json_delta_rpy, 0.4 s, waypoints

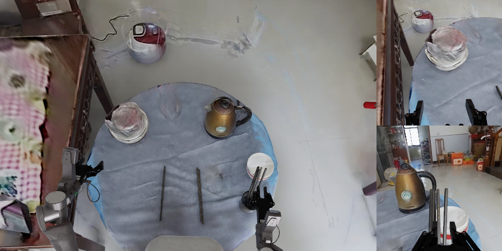R 341 -328 186, 99 -14 -8, -15 -99 -9, 20. L 468 337 264, 78 -22 -59, -25 -97 3, 70. Camera 38 -11 1358, 46 -3 -89, -6 -100 0

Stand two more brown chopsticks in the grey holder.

{"right": {"position": {"x": -18.1, "y": 3.6, "z": 2.3}, "rotation": {"roll": 0.2, "pitch": 3.5, "yaw": 0.5}}}
